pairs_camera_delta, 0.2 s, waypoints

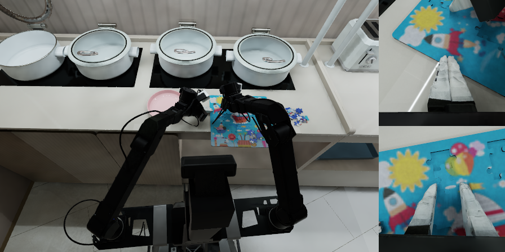R 213 -109 1016, 14 -14 98, 97 20 -11, 33. L 104 -80 1000, 76 -7 65, 47 75 -47, 0. Camera 809, 0 -55 -84

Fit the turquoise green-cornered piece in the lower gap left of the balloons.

R: position x=+0 y=-6 z=-7 rotation rx=+1.1 ry=-0.2 rz=+0.2 grip=-1 | L: rotation rx=-0.7 ry=-0.3 rz=+0.2
